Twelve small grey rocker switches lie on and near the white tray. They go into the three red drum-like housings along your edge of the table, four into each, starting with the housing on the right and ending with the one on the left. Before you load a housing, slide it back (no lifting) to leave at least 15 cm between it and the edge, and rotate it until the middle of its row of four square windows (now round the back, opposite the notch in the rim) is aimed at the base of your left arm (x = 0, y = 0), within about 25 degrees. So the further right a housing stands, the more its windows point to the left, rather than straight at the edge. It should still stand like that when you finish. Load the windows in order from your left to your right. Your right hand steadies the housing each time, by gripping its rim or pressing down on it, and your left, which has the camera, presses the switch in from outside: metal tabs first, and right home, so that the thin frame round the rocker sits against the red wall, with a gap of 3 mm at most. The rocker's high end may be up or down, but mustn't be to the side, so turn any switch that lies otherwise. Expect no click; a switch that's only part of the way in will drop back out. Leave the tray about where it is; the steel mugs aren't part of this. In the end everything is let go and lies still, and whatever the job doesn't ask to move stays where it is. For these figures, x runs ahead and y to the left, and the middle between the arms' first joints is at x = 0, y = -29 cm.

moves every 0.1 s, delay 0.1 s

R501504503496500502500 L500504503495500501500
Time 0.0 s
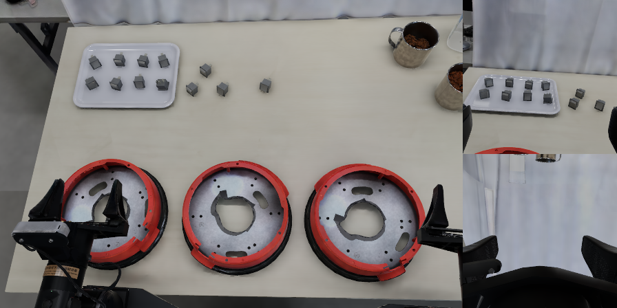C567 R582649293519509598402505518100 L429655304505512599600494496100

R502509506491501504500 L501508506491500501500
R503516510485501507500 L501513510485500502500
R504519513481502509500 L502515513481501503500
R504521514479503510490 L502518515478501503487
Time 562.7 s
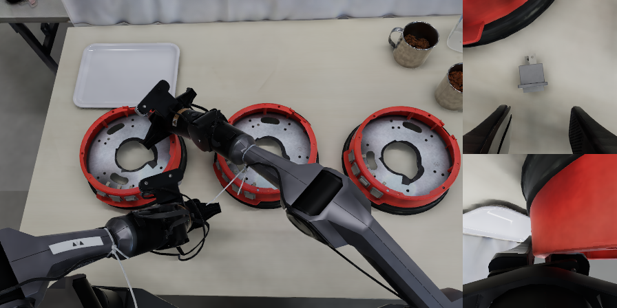C567 R441697358435558550439500421013 L461701299491595531597501525043

R500518491497498496490 L498501499
R500518490497498496490
R500518491497498496490
R500518490497498496490
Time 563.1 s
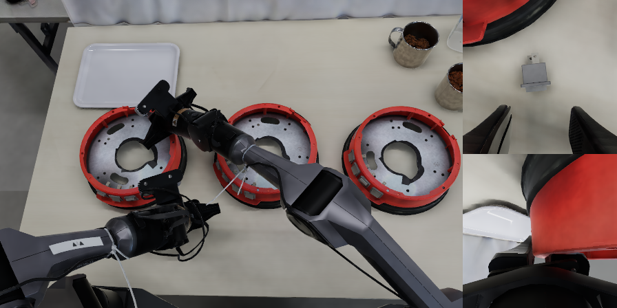C567 R441697358435558550439500421013 L460701299491595530597501525043

R500518490497498496490
R500519490497498496490 L499503503499493502500
R500518490497498496490 L497505506497486505500
R500518490497498496490 L497510507497488504500
R500518491497498496490 L498514506498492502500
R500518490497498496490 L498512503499496501500
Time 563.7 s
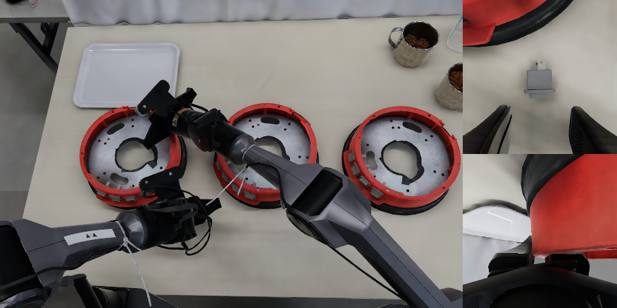C567 R441697358435558550439500421013 L459703300483595527594506535043

R500518490497498496490 L501512503500498499496
R500518491497498496490 L500512503
R500518491497498496490 L499513503
R500518490497498496490 L500513502
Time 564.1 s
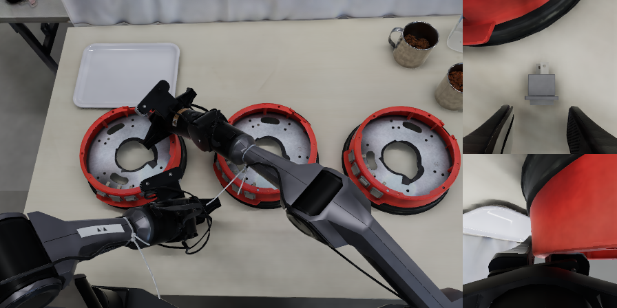C567 R441697358435558550439500421013 L459706301484595528593506536040

R500518490497498496490 L500510502
R500518491497498496490 L500510501
R500518491497498496490 L500511501
R500518490497498496490 L500510501
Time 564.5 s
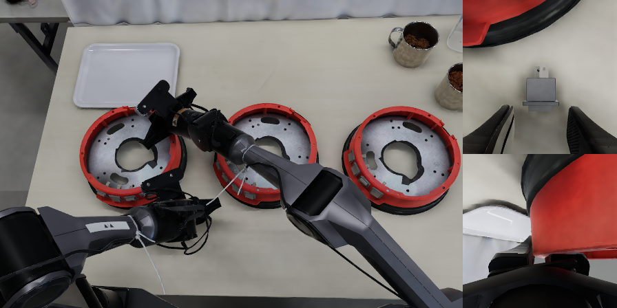C567 R441697358435558550439500421013 L459708301484595528593506536040

R500518490497498496490 L500508500
R500518490497498496490 L500505500
R500518490497498496490 L499504500
R500518490497498496490 L499504500
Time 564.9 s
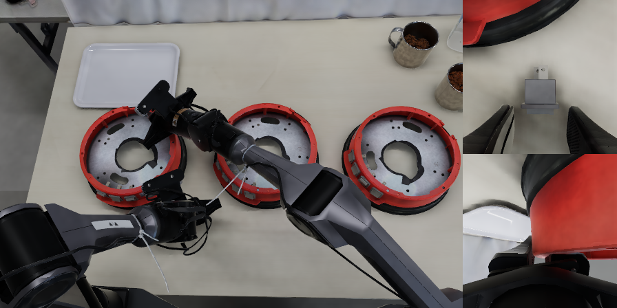C567 R441697358435558550439500421013 L459709301484595528593505536040

R500519491497498496490 L500504500
R500518491497498496490 L500503500
R500518490497498496490
R500518490497498496490
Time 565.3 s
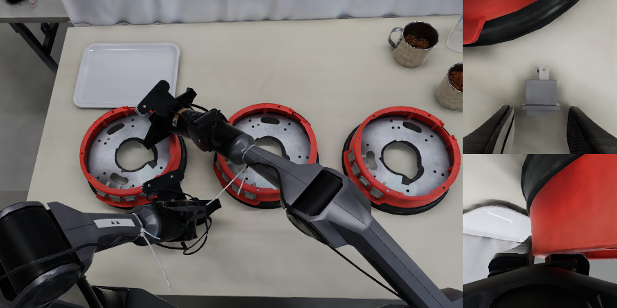C567 R441697358435558550439500421013 L459710301484595527593505536040

R500518491497498496490
R500518491497498496490
R500518491497498496490
R500518490497498496490
R500518490497498496490
R500518490497498496490 L500500502
R500518490497498496490 L500500503
R500518491497498496490 L500500503
R500518490497498496490 L501500502
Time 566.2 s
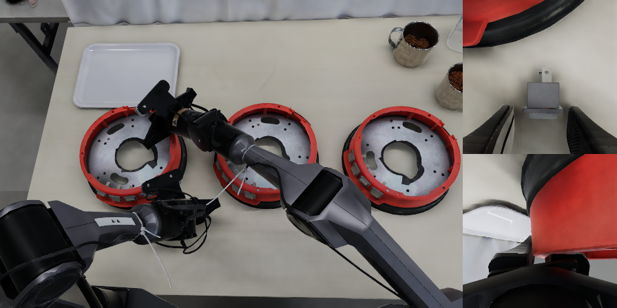C567 R441697358435558550439500421013 L458710302483595527593506537040

R500518490497498496490 L502499502
R500518491497498496490 L502499502
R500518491497498496490 L502499501
R500518490497498496490 L502499501
R500518491497498496490 L502499501
R500518491497498496490 L502499501
R500518490497498496490
R500518490497498496490
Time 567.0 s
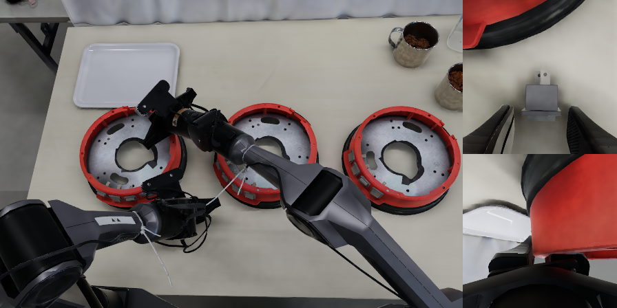C567 R441697358435558550439500421013 L459710302484595527593505537040

R500518491497498496490
R500518490497498496490
R500518491497498496490
R500518491497498496490 L500500499
R500518490497498496490 L500500498
R500518490497498496490 L500500498500500501495
R500518491497498496490 L500500499500500501495
R500518491497498496490
R500518490497498496490
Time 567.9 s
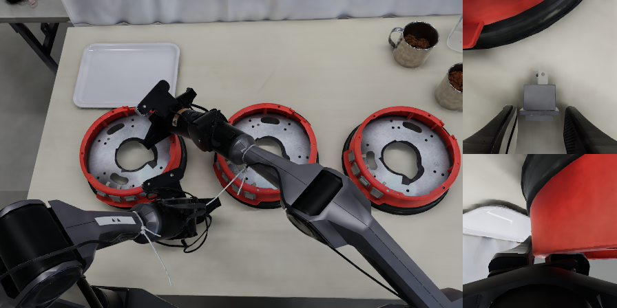C567 R441697358435558550439500421013 L459710302484595527593505537036

R500518491497498496490 L498500498
R500518490497498496490 L498500498
R500518491497498496490 L499500499499500501494
R500518491497498496490 L499500499499500500494
R500518490497498496490 L499500499500500500488
